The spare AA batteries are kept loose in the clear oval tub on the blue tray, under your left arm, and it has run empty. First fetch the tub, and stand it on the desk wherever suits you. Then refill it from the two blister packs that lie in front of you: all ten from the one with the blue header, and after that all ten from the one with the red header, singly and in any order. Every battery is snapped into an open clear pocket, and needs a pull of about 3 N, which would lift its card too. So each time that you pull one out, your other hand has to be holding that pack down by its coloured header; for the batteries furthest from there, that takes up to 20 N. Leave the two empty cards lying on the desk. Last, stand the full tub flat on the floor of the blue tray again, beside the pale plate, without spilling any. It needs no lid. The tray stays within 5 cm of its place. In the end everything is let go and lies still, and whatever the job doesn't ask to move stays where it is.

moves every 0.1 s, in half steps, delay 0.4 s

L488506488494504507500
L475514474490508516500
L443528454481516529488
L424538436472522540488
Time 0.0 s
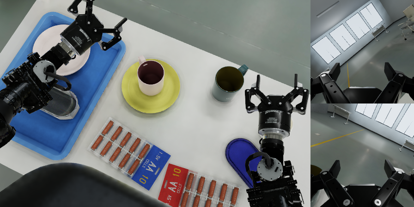C571 R580704348517505598591461487088e563660237 L478691392570491571440439552089e418659298

L406540427469526548483
L402542424468528548489
L402540424468526548484
L405538425468526550489
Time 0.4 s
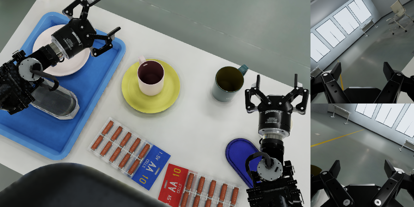C571 R580704348517505598591461487088e563660237 L473694385576509564454438564082e405655295

L407536424468528550484
L409534428468528548489
L412530431468526546485
L413530433469526548490e522394560
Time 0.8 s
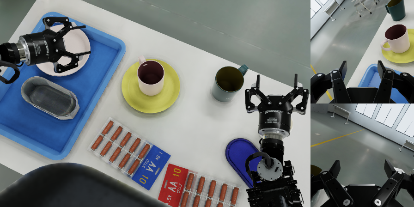C571 R580704348517505598591461487088e563660237 L456704368577549541489447584062e388641293

L414526443470528549484e556390582
L409528443468532555489e593400595
L408552441474528548491e585442577
L407574442481524540500e575480560
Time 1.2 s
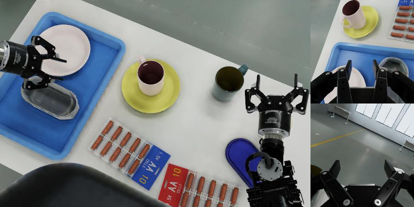C571 R580704348517505598591461487088e563660237 L438715350561579510520472594044e385628296

L428568463491516528500e557504542
L467552482499508512500e537522522
L502524495
L502510495
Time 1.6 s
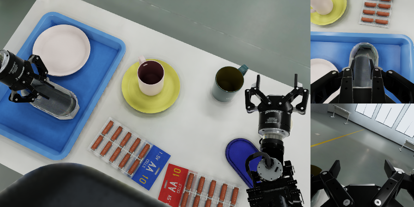C571 R580704348517505598591461487088e563660237 L426724337542590488537495593030e393618306

hold
hold
hold
hold
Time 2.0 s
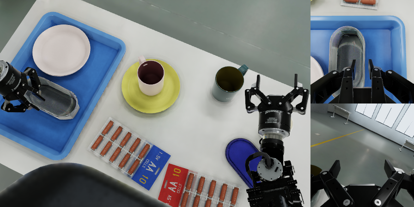C571 R580704348517505598591461487088e563660237 L420733333533593485542500591029e400620311

L498520501
L498540501500502500500
L500550496
L501550493498504501500
L501532493498502501472
L504514494499502498472
L502502499499500498484
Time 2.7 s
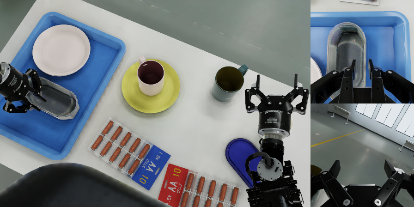C571 R580704348517505598591461487088e563660237 L419738334533593485542499591029e402625311

Le511498506
Le511498506
hold
hold
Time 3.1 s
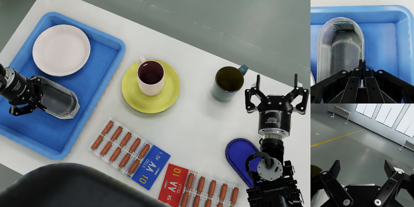C571 R580704348517505598591461487088e563660237 L419743333533593484544500590002e405631311

hold
L501476497
L501452497
L501436511
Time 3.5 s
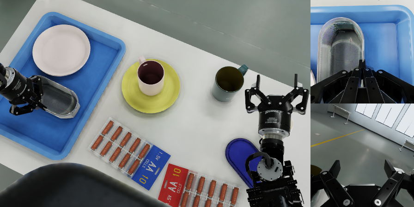C571 R580704348517505598591461487088e563660237 L419743334533593484544500590002e405629312

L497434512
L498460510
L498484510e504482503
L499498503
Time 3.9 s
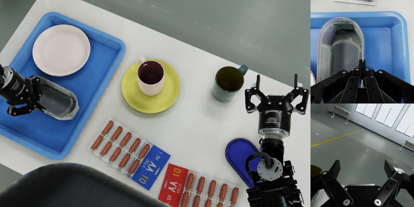C571 R580704348517505598591461487088e563660237 L420738332533593483544501590002e404625312

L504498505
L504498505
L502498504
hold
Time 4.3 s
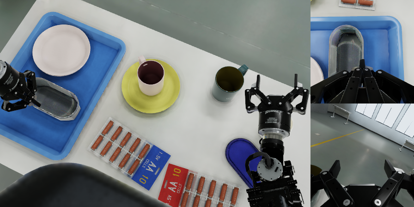C571 R580704348517505598591461487088e563660237 L419731332533593484543501590000e402618312

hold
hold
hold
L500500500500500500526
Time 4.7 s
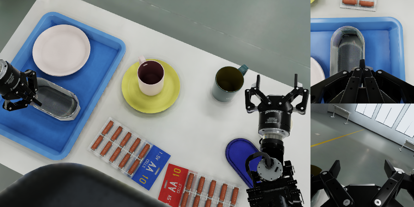C571 R580704348517505598591461487088e563660237 L420731333533593484543500590000e402618312

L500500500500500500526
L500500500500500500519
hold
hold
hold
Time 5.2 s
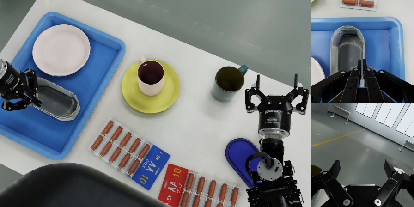C571 R580704348517505598591461487088e563660237 L419731333533593484543500590014e402618312

hold
L500524500
L501548497
L501562488
L502564486
L501542488498502501475
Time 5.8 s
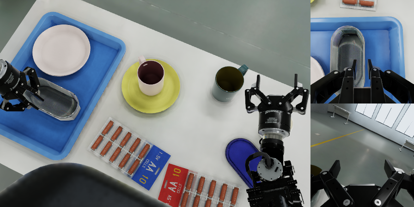C571 R580704348517505598591461487088e563660237 L419732334534593485543499590025e403620312

L499520489498502501475
L498506496500500500486
L498502496
L498502496
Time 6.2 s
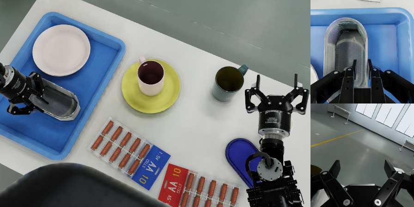C571 R580704348517505598591461487088e563660237 L420743333533593484544500590014e406629312

L498502496e508500503
L498502496
L500502496
L500502496
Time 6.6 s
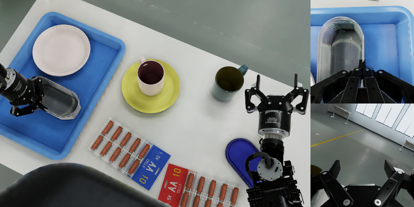C571 R580704348517505598591461487088e563660237 L420743333534593484544499590003e407630312

L500502496
L500502496
L500502496
L500502496
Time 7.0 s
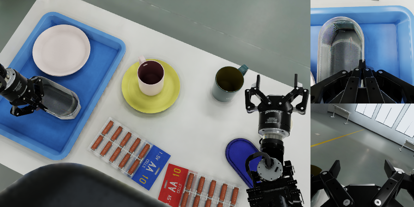C571 R580704348517505598591461487088e563660237 L420743333533593485544499590003e407629313

L500502496
L500502496
L500478496
L499454494
L498438505
L498436510
L500462509
L499484507
L496498502
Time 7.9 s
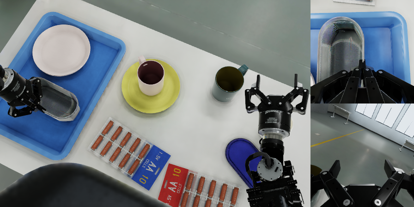C571 R580704348517505598591461487088e563660237 L420738331533593483544501590003e406624313

L496498502
L496498502
hold
hold
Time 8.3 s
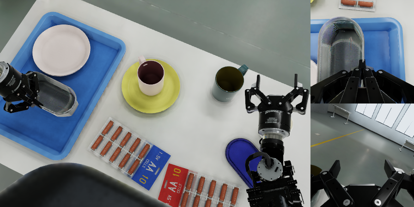C571 R580704348517505598591461487088e563660237 L420732332533593484544500590003e404617313

hold
hold
R490500489496496500500 L518500496
R480502476492492502500 L537498489
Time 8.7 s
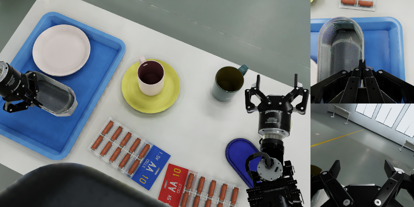C571 R580704348517505598591461487088e564660236 L420732332533593484544500590003e404617313

R472504449487486501486 L574496478
R462508434480480500486 L600494473
R448508412474472501476 L627492465
R440506400470470501483 L641490462501504497499
R434510392468468502474 L648490457
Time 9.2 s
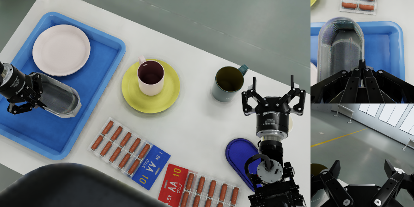C571 R576703345512509599592462492086e568661230 L425732330533593484543500590003e405616314

R427510393468466502482 L648492457
R425522396467464500474 L645496456
R421528402468464502483 L644498454499506498499
R421538411470468501482 L643500452499506498499
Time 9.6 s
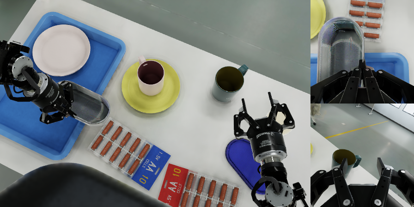C571 R560705325489531595591466522056e581657211 L452730323533593485543500590003e415613317

R415544418472470502489 L643500451
R410552427472472502486 L642502453500506500499
R410558436474472501490 L643504452
R407556444478472504489 L631520454e587556474
